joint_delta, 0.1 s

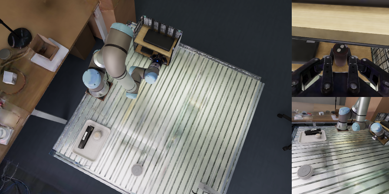R joints 101 -63 141 -175 -31 278, 307 434 51, -12 85 -51, 99 14 0, 31. Camera 504 -239 1419, -11 23 -97, 90 44 0

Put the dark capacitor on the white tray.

R479460509565501459470
